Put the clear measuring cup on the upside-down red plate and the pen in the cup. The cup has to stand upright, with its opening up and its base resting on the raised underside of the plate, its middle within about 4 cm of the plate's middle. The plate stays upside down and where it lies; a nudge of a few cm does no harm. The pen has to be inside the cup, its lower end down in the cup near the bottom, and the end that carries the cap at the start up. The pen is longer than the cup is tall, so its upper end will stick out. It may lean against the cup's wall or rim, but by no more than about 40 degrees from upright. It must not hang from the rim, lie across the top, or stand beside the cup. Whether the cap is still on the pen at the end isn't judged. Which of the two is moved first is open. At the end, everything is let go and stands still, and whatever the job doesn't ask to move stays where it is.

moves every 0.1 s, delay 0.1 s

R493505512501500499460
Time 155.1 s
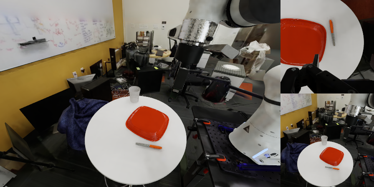C534 R533555331486598490467485407087e657459322

R487511525502499498460
R480516536503499498460
R474518544503499498468
R471519546503498498478
R469519546504498497489
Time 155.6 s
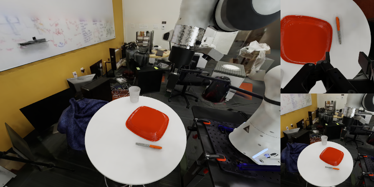C534 R530559339488599491466487407048e651458324

R469519546504498497500
R469518545504498497500
R469518545504497498500
R469518546504497498500
R470518546504497498500
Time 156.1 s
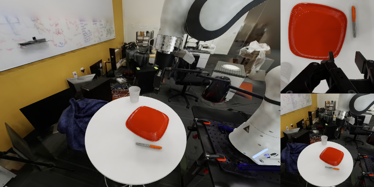C534 R522566354491599495467492406042e635458328

R470518546504497498500
R470518546504498498500
R469518546505498498500
R469518546505498498500
R469518546504497497500
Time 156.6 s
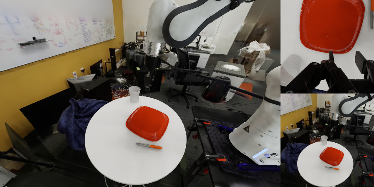C534 R513573370494600498468497405042e621461333

R470518547504497497500
R470518547504497497500
R471519547504497497500
R472520546504497497500
R472520545504498497500
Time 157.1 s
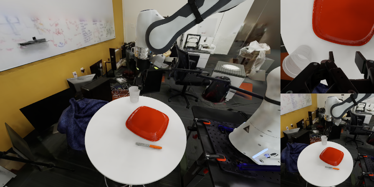C534 R504580385497600502469501405042e607466339

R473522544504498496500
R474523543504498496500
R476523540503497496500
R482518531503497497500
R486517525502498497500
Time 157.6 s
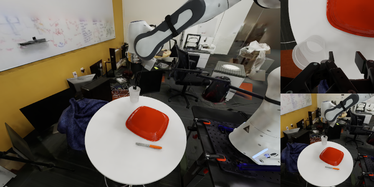C534 R496589399499600506470506405042e595475345

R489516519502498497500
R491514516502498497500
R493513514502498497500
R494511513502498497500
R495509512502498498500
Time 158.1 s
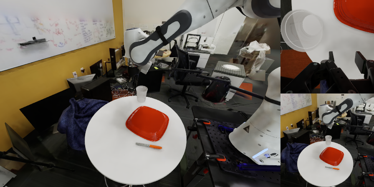C534 R493595404501600508471508405042e588481347

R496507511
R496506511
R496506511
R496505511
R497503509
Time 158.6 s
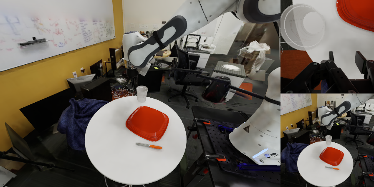C534 R492599406502600509472509405042e586483349

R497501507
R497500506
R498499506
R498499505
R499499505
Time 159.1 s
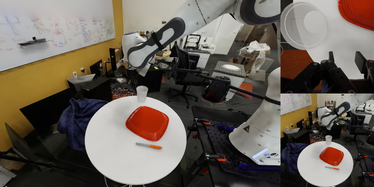C534 R491600407503600509472509404042e585484349

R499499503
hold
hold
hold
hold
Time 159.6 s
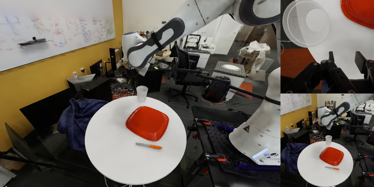C534 R491599408502599510473510404042e585484350

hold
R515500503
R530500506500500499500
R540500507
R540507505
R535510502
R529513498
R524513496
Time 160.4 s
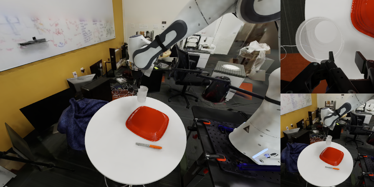C534 R500603413505599510473511404042e587483351

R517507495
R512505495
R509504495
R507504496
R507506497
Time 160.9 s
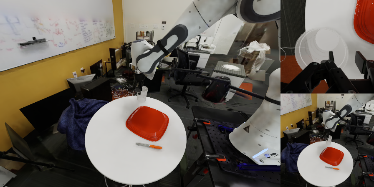C534 R504608413505599510473511404042e588483351

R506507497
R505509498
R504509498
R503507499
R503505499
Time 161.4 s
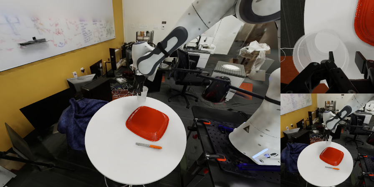C534 R505610413505599510473511404042e587483352

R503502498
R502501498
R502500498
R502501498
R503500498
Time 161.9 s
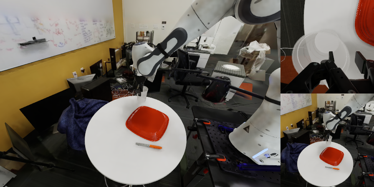C534 R505611413504599510473511404042e587484352

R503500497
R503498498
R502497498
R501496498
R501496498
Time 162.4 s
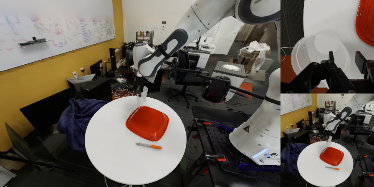C534 R505612413504599510473511404042e587483352

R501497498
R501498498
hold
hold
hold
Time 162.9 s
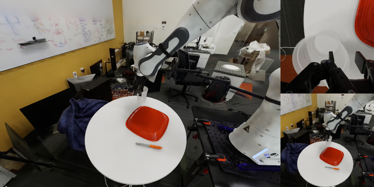C534 R506611412503599510473511404042e588482351

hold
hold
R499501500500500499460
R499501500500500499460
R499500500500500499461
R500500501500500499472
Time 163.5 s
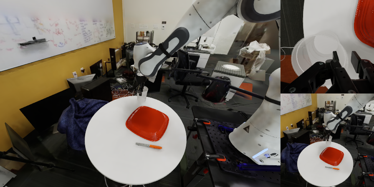C534 R506611412503599510473510404023e588482351

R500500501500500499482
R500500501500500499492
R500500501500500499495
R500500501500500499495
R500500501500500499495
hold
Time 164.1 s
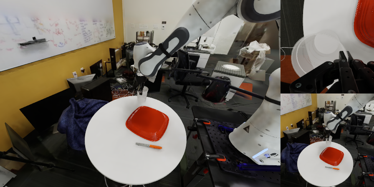C534 R506611412503599510473510404005e588482351

hold
R498500501
R498500501
R499501501
hold
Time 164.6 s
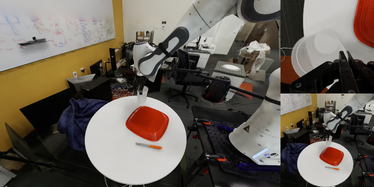C534 R506611412504599510473510404005e588482351

R499502501
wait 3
R500480499
R501459497
R504449480
R509444464
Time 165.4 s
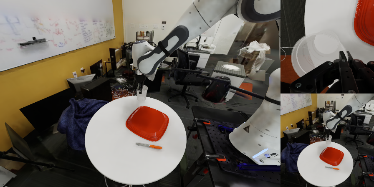C534 R504607412504599510474511404005e589482351

R514458451
R520474443
R523488445
R524495446
R523497448
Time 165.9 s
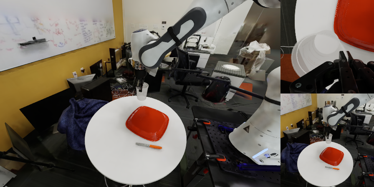C534 R505596397505599510475511404005e596474343

R520496451
R518495450501502503495
R517494450501502504495
R516494452501502504495
R517494451500502504495
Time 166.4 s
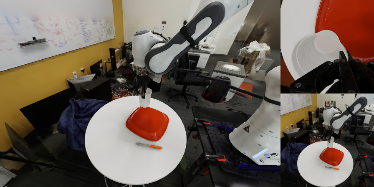C534 R509596380507599510475511404005e600469338

R516495452500502504495
R516496456500501504495
R514496466501501504495
R512501474501501504495
R510505481501502504495
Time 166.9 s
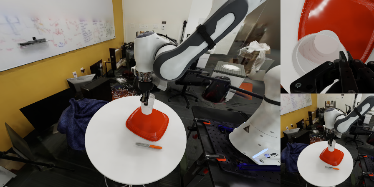C534 R513596364507599510475511404005e605466334

R509508484500502504495
R508509486500502504495
R507508487500501504495
R505507488500501504495
R505506489500501504495
